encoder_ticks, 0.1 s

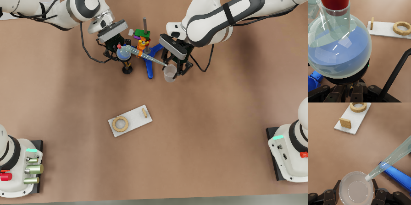R joints -8 41 51 -126 5 151 -100, 316 -82 58, -40 40 -83, 73 68 -2, 58. L joints -7 44 -30 -104 -24 121 133, 374 106 62, -59 -36 -72, -52 86 0, 11. Camera -185 -6 1067, 34 0 -94, -5 -100 -2
1957,2517,2632,616,2100,3762,914,58,1965,2549,1701,866,1774,3420,3566,11

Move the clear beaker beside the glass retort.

1962,2537,2637,640,2103,3769,923,18,1965,2549,1701,866,1774,3420,3566,0
